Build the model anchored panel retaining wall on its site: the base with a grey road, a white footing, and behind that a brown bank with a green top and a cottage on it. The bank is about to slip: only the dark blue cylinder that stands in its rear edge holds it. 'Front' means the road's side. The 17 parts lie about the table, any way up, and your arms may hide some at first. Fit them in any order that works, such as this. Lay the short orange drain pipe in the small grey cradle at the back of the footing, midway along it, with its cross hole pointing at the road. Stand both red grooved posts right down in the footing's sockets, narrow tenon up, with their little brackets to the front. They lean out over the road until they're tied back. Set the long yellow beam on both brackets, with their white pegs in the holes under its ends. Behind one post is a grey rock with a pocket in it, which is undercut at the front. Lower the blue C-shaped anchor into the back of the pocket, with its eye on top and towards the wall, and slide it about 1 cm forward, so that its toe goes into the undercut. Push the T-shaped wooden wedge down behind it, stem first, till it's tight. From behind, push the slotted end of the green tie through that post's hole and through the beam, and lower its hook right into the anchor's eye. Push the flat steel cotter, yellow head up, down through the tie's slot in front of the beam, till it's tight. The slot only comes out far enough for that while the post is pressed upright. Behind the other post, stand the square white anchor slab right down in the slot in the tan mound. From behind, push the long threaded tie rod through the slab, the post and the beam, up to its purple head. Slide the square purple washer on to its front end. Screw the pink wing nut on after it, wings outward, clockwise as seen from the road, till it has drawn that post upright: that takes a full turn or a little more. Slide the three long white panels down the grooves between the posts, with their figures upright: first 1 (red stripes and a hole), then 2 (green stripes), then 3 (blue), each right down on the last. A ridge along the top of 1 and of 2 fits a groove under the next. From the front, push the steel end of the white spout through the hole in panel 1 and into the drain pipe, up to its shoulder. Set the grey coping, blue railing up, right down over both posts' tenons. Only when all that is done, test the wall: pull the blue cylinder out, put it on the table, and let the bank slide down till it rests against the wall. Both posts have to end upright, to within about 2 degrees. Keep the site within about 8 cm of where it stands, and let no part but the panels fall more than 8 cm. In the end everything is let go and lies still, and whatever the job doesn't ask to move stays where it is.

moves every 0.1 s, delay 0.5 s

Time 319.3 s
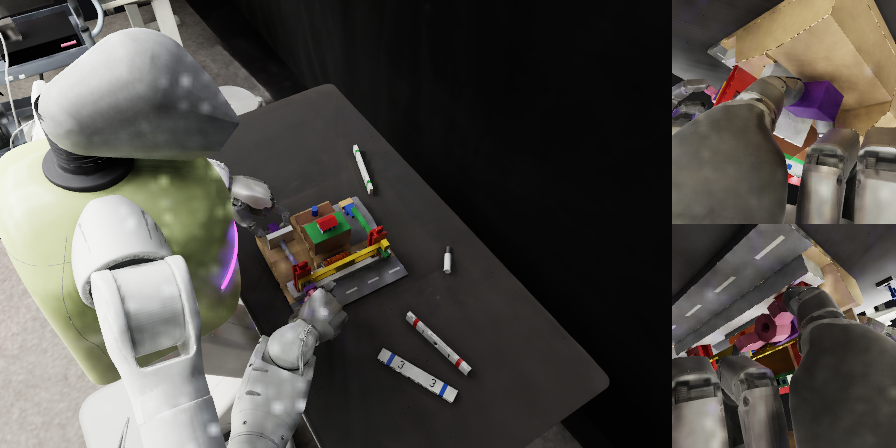C553 R490738378498583555415527455047e464672265 L465738426537587466581487557020e346690456

hold
R499500501497500507490
R499499501493500515490
R499499501491500517490
R499499501491500516490
R499499501492500516490
R500499501492500516490
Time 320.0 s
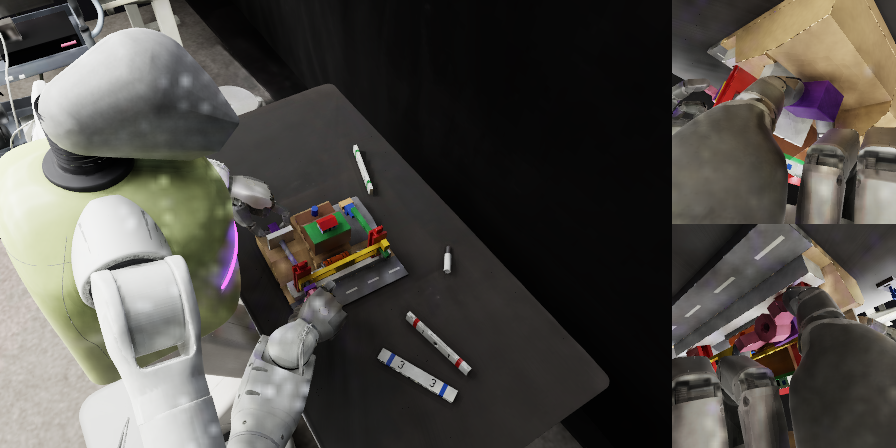C553 R490738378496584554414525455047e465672265 L465738426537587466581487557020e346690456

R500499501491500516490
R500499501491500516490
R500499501491500517490
R500499501492500517490
